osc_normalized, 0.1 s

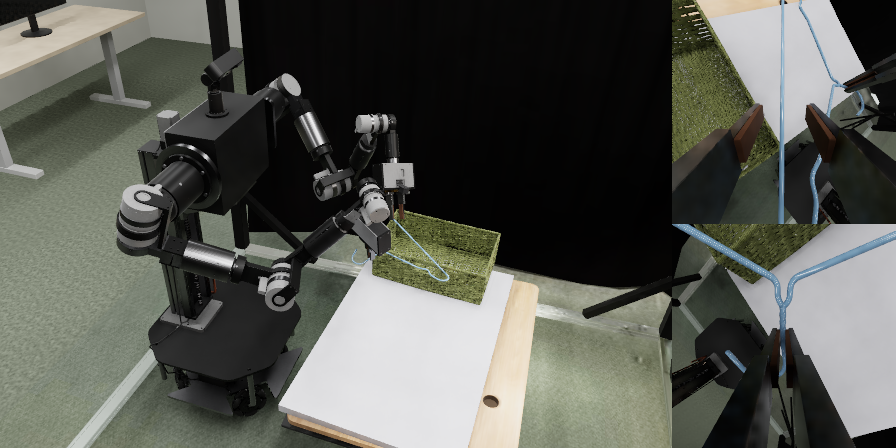R 590 -78 237, 0 26 -97, 80 -58 -16, 4. L 626 81 289, 25 -50 -83, -56 -77 30, 38. Base. Camera 951 -1458 1326, -27 78 -56, 95 32 0

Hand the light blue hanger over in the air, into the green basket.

[0.000, 0.000, 0.000, 0.000, 0.000, 0.000, 1.00, 0.009, 0.002, -0.013, 0.004, -0.003, 0.000, 0.37, 0.000, 0.000, 0.000]
